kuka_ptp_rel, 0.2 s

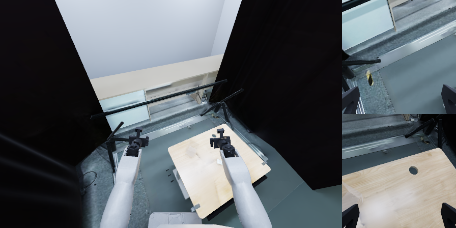R joints 7 -10 0 97 1 -39 -1, 591 -306 346, 79 -12 -61, 0 -98 19, 89. L joints -6 8 0 -98 1 39 0, 594 280 352, 80 6 -60, -2 -99 -13, 89. Torso joints -100. Base. Camera 156 58 1082, 68 -1 -73, 0 -100 1

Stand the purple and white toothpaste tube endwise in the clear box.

L: GRIP(89.3)
SET_base({forward 9.3, left -2.4, turn_left 0.82})
